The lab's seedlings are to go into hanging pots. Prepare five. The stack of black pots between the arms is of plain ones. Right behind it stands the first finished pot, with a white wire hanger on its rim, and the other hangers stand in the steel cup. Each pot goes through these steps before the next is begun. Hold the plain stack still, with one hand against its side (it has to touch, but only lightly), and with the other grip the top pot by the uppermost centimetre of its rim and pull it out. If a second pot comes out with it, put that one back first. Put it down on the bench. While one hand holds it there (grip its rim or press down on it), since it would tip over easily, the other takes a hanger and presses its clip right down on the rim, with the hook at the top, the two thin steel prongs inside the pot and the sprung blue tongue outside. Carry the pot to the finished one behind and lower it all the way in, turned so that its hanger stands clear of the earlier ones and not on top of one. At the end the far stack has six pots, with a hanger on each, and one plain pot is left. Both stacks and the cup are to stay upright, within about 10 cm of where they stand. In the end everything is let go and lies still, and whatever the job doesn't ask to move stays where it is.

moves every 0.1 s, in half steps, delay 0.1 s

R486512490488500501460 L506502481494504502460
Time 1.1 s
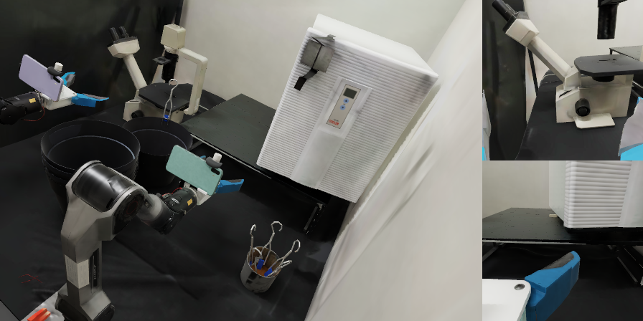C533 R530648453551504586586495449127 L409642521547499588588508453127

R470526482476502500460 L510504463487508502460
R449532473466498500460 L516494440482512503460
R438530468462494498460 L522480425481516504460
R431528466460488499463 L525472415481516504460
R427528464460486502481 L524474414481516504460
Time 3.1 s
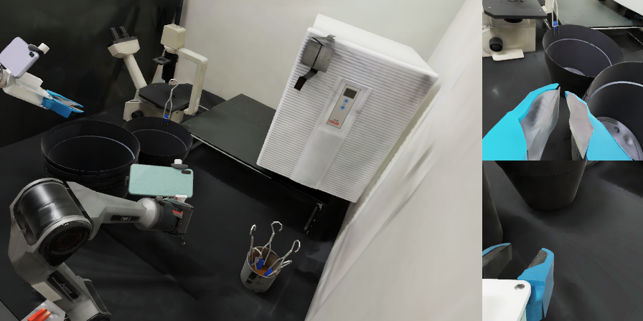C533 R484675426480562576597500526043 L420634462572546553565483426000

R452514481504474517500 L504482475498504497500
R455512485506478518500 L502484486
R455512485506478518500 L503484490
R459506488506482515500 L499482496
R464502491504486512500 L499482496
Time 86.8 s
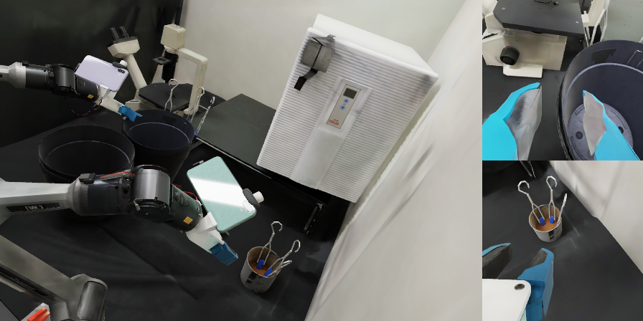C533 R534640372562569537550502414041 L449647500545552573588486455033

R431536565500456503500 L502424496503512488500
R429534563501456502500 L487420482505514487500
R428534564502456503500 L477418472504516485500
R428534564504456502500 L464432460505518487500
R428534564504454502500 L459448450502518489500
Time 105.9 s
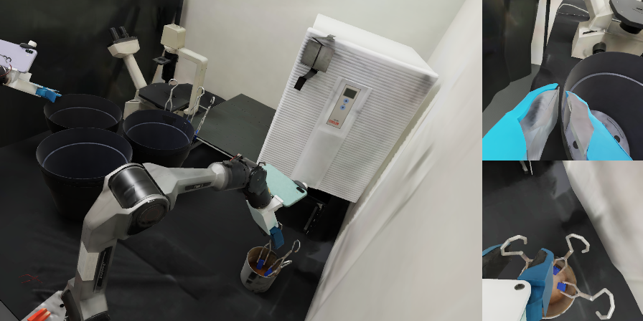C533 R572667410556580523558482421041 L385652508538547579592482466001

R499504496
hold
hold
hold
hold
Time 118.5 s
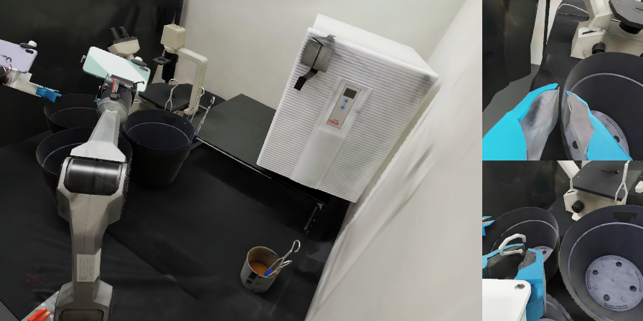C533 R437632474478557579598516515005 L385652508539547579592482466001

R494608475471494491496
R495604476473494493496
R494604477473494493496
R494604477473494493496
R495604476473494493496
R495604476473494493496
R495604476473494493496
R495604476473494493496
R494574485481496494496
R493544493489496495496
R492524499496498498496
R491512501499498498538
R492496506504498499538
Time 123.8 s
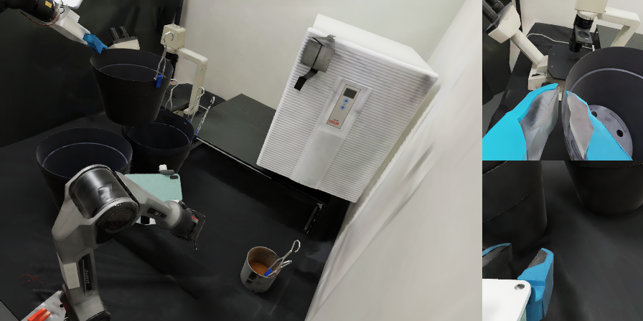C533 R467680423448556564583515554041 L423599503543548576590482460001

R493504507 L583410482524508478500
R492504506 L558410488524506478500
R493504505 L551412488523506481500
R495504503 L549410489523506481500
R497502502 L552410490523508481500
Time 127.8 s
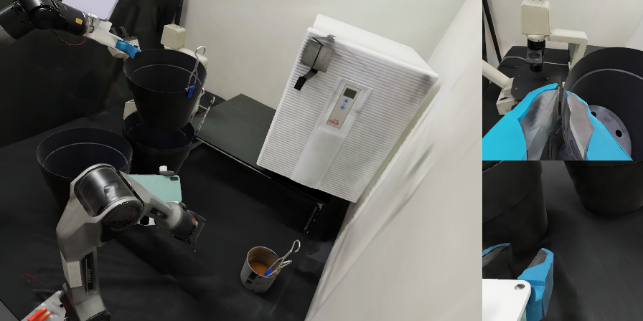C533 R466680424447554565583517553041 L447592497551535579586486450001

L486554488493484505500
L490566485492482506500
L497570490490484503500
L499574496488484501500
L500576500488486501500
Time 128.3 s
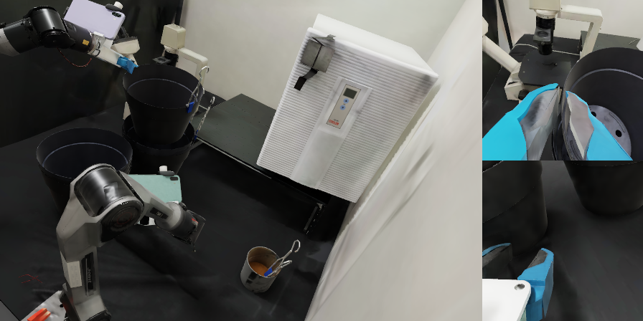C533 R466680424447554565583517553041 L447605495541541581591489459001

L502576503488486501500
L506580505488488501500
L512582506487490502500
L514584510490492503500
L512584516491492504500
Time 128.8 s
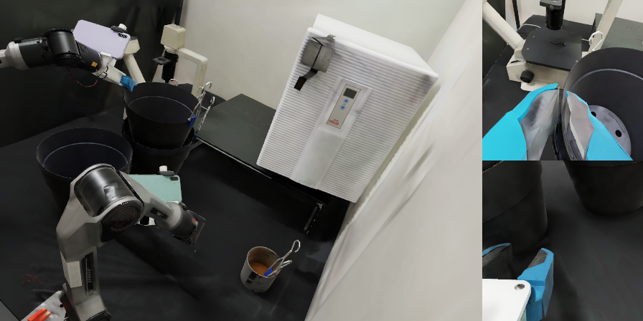C533 R466680424447554565583517553041 L447620495534548581594487468001

L507578513494494502500
L501566509497494500500
L500554503
L498532501
L496520498
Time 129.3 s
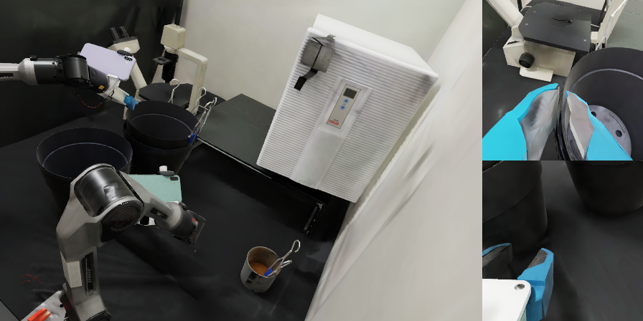C533 R466680424447554565583517553041 L449636497530552580595487472001

L496516498500500500500
L494516499
L493518497
L493520497
L493518500500498503500
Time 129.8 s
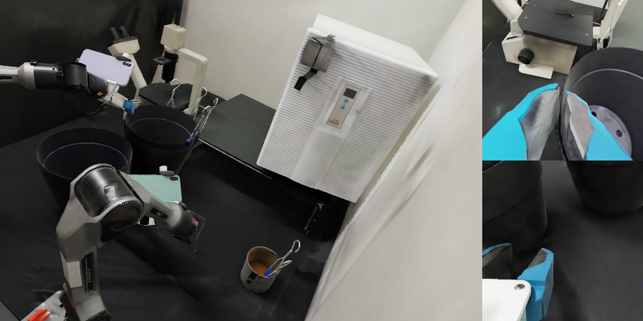C533 R466680424447554565583517553041 L448639496530552580595487472001

L493518500
L494516499
L494514499
L494514499
L494514499
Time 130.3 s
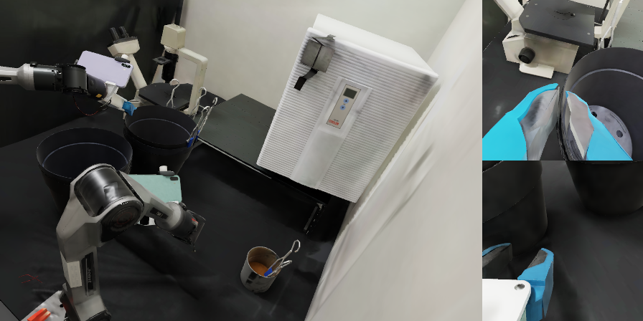C533 R466680424447554565583517553041 L448640496530552580595486473001

L494514499
L494514499
L496512498
L497512500
L497510500
L497510500
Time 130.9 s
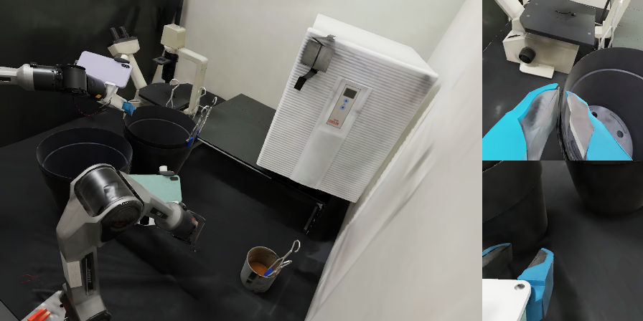C533 R466680424447554565583517553041 L448640496530552580595487473001

L497510500
L499508498
L499508498
L499508498
L499506498
L499506498
L499506498
L499506498
L499506498
L499504498
L500504500
L500504500
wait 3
L500504500498500501534
L500502500498500501534
L500496500500500497522
L501480502503500493505
L501472504504500492500
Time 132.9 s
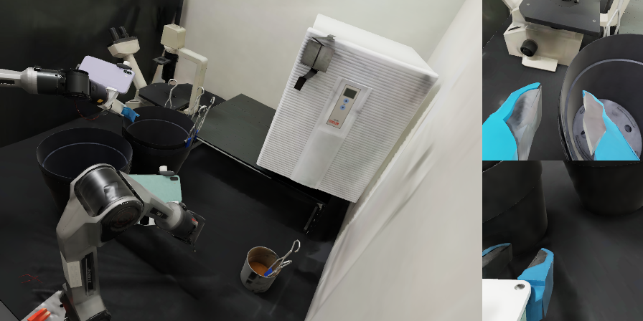C533 R466680424447554565583517553041 L447645496528555579596491473033

L503468505504500492500
L502472503504500492500
L508460501504506492500
L514452500503512493500
L509446496501518494500
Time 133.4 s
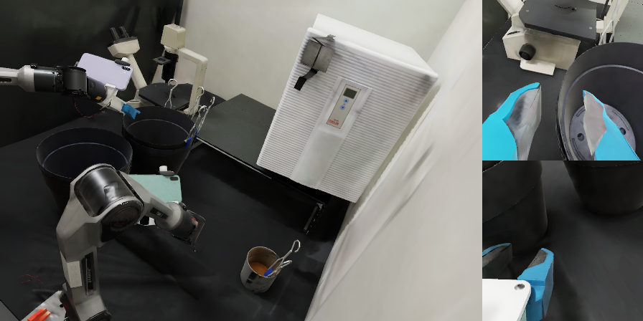C533 R466680424447554565583517553041 L448641496531553579595487472034

L500448490499522496500
L488458479498528497500
L479468471496530498500
L470486458496536498500
L464500450496538498500
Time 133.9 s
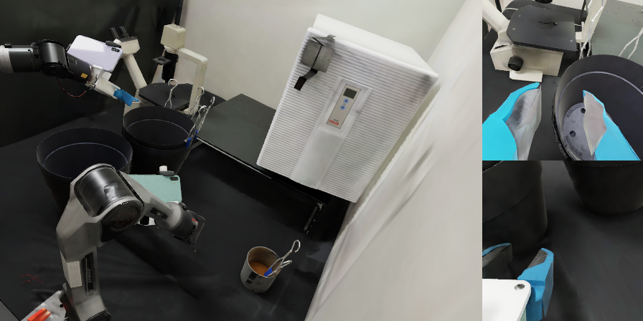C533 R466680424447554565583517553041 L445630493546551573588483456034

L462510444496538498500
L462514441498534497500
L464518440498530497500
L464520442499528496500
L464524442499526496500
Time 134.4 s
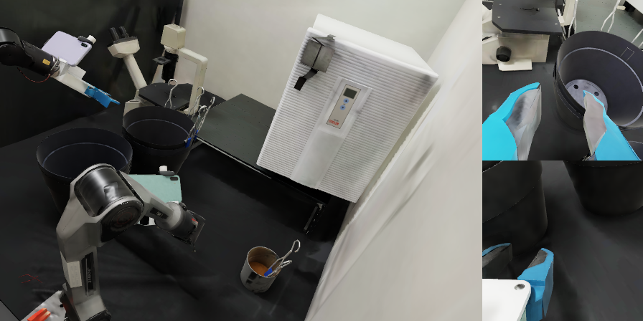C533 R466680424447554565583517553041 L435631482562552559576481438034

L465526441502524496500
L466528438502522496500
L468528442502520496500
L481520460500514497500
L486516466500512497500
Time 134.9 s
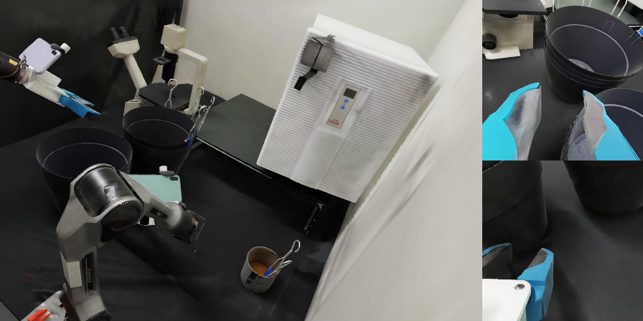C533 R466680424447554565583517553041 L426636470571550549565480426034

L483516470500510497500
L485518469500510497500
L488518469500510497500
L495514479499506498500
L494512482
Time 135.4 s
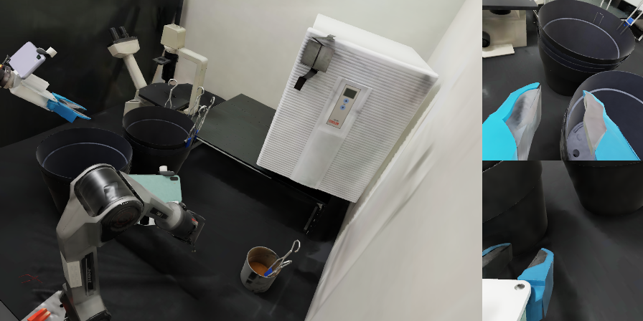C533 R466680424447554565583517553041 L422638465575548546560481422034

L492512486499504498500
L491514484
L493516483
L493514483499504498500
L494512485
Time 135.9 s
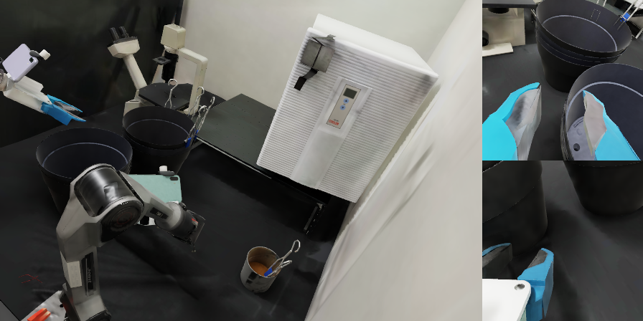C533 R466680424447554565583517553041 L420640463576546546559482421034

L497510490
L501508492
L505508494
L505506494
L504506495
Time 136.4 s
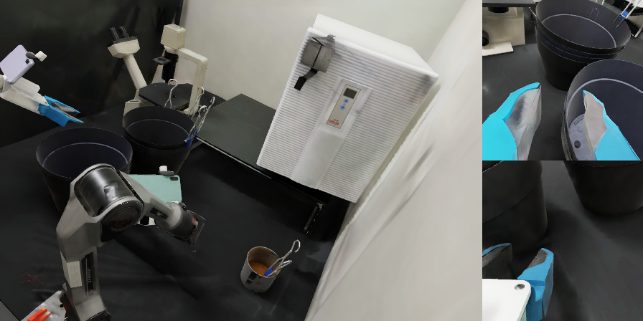C533 R466680424447554565583517553041 L419640462576546545558482420034

L504506495
L502506496
L502506499
hold
hold
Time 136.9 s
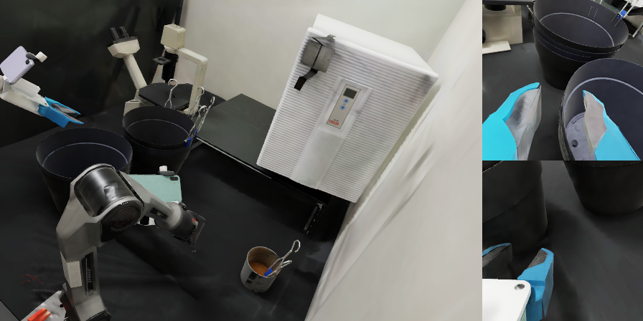C533 R466680424447554565583517553041 L419641461577546544557481420034

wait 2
R491502504 L500506500
R483502507 L500510500
R483500510 L498510501
R485498510 L500510503
R490496510 L501510504
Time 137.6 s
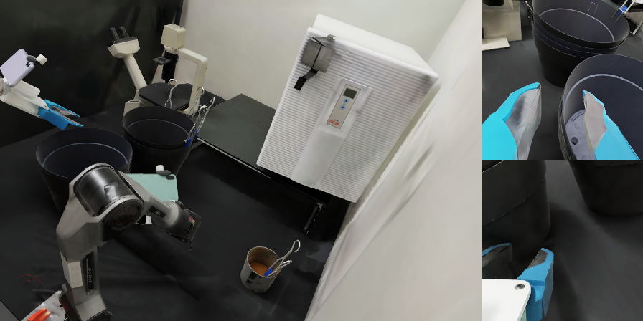C533 R463681424446555564582518554041 L419643460577547543557480420034

R490496510 L500512507
R496494508 L500504507
R496494508 L500502507
R493492507 L500504507
R495492506 L500502507
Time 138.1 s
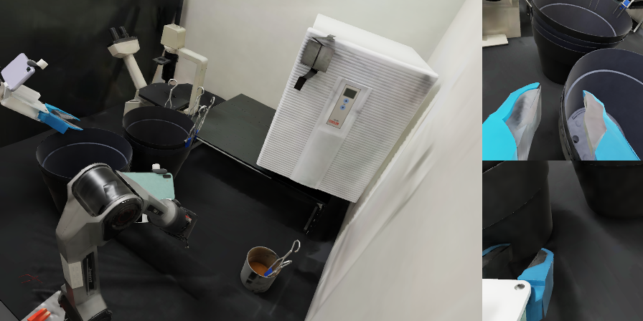C533 R461682425446555564582518555041 L419646460577547543557480420034

R497492507 L499498506
R498492504 L499494506
R498492504 L499494506
R498490504 L499492508
R500490503 L499492506
R500492503 L499494506
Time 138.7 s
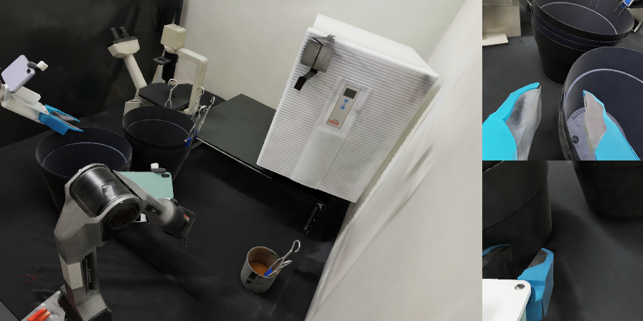C533 R460682425447555564582517554041 L419647460577547543557480420034

R500494503 L500494503
R500494503
hold
hold
hold
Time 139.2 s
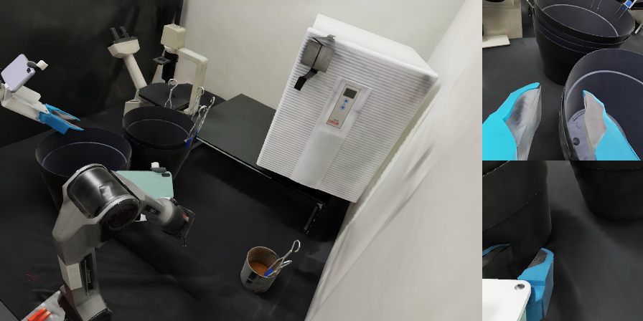C533 R460681426447555565583517553041 L419646461577547544557481420034

hold
L498498501502500499466
L497498502502500499466
L498500501502500499481
hold
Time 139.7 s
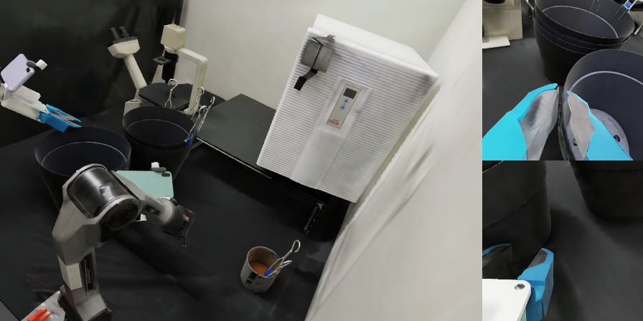C533 R460681426447555565583517553041 L419646461577546544557481420002

R499500498 L499496498
R497500500 L499492498
L502474496
R496502501 L502458496
L504432495
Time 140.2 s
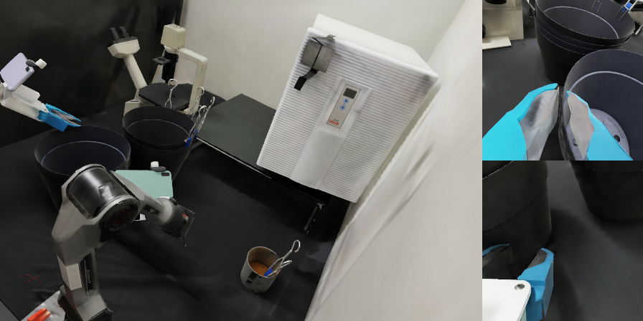C533 R460680426447555565583517554041 L419644461577546545558481421002

L504418495
L504438495
L502442496
R500504500 L504440495494502502499
R500504500 L504430495494502502499
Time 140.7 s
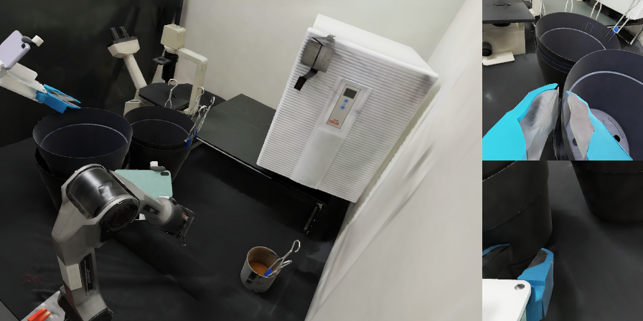C533 R459680426446554565582517554041 L418629461577544546558482420002

R500504500 L505422497
L505426497
R500502500 L505438497
L503456498
L503466498
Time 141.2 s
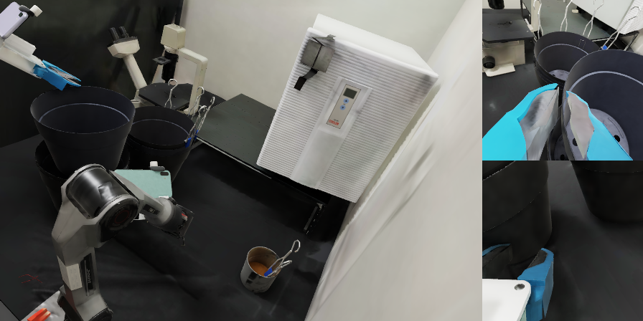C533 R459680426447554565583517554041 L419612461577544545558482420002

L504472499
L504476499
L506480501
L506484501
L506486501
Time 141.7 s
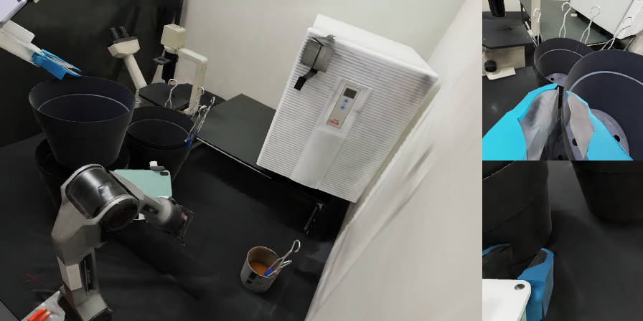C533 R459681426447555565583517554041 L418605461577545545558481420002

L506488501
R500500500 L506486501
L506488501
L506494501
L506500501
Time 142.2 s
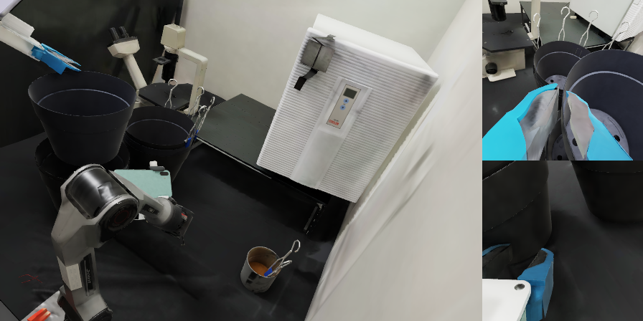C533 R459681426447555565583517554041 L418602461577545545558481420002

L507504503
L507504503
L504502502
hold
hold
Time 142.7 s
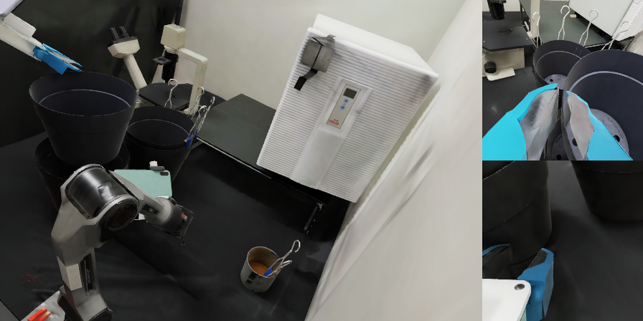C533 R459681426447555565583517554041 L419602461577546545558481421002

hold
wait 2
R517500493494506499500 L490490507495494493499
R534500483490516497500 L480480514490488490499
R557496476488526497500 L463470531492480486499
R575494471486534498500 L453462544494476485499
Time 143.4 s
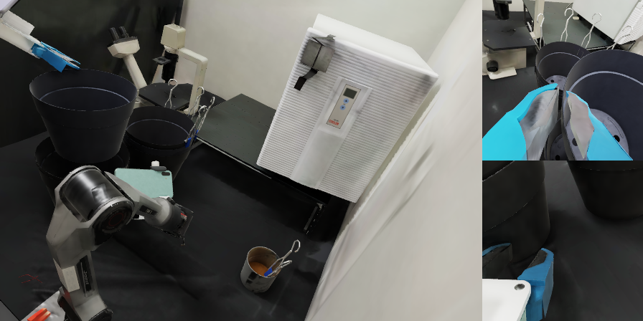C533 R461680425450556566585518549041 L417601463576545547560477424002

R556498479489526498500 L464474533497482490499
R558496478489528498500 L461474535500482493499
R564494476488532497500 L457478543503480493499
R552496480490526497500 L464482536501484494499
R556496479490530497500 L461486542502484496499
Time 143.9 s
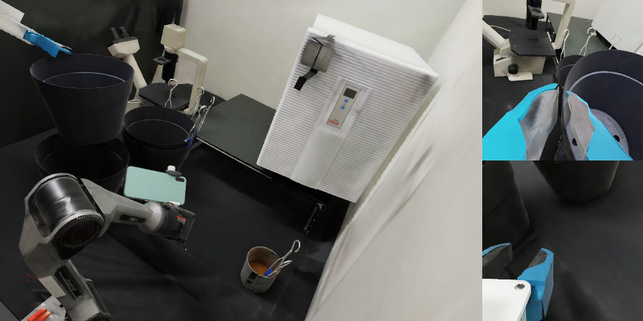C533 R473677421465562571594520529041 L408597472570542557570473434002

R566494475490534497500 L457482553504480495499
R552496480492526499500 L469488539502486496499
R558496478490530497500 L465490547502484496499
R567492477490534497500 L456490559503482498499
R582488473491542494500 L448492569505480497499
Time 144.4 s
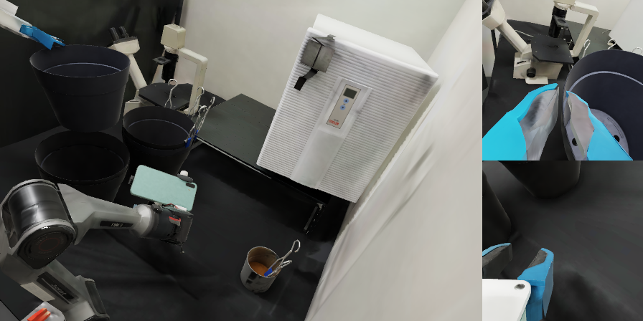C533 R483675418480566573598520508041 L400596480564541565577472442002

R588486472491544494500 L446494573505478497499
R591482472491544494500 L449500573506480498499
R592480471491544494500 L449510573504480499499
R594478470493546493500 L454524573503482500499
R594478467494546492500 L457536570501484502499
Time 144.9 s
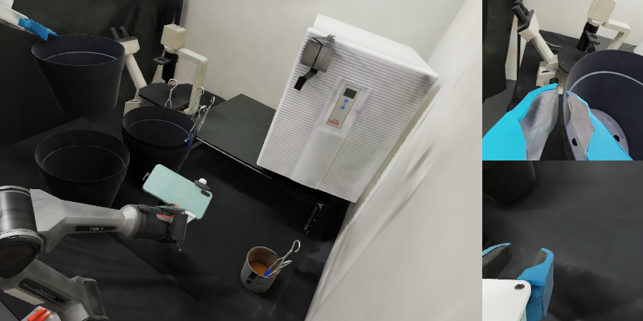C533 R497673412502570571596519479041 L389596494554540575584472454002

R597478467495546493500 L465550564502488503499
R596476466495546493500 L470558558502490506499
R598476465497546495500 L478566548502494506499
R598474465498546494500 L483570542502496506499
R598474462498546494500 L487574534500496507499
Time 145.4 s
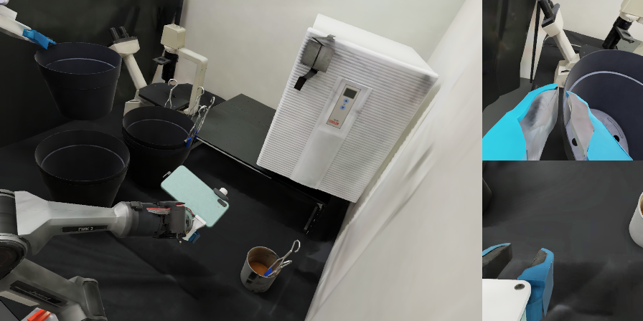C533 R512670406523573564585517450041 L383609505546542578589475461002

R598472462498546494500 L491574529500498507499
R598472462500546493500 L494574526502498506499
R598472462500546493500 L497578524502500506499
R598474462501544494500 L503578518502500506499
R596476463502542496500 L508578514502502506499
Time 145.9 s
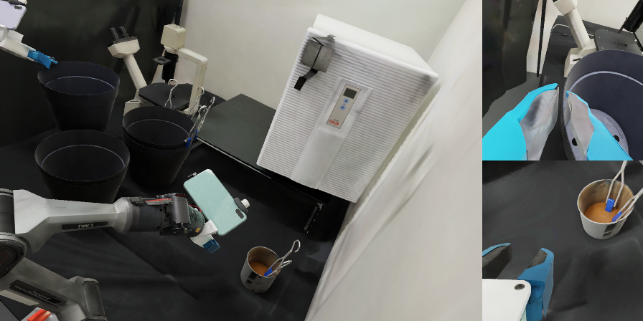C533 R528666399542573553566516426041 L381626510543546578590479462002

R594478462502542496500 L514578510
R594478460502542496500 L522576506501504504499
R596478458504542495500 L526574501501504504499
R596478458505542497500 L528574497502504506499
R595478461507540495500 L517568496
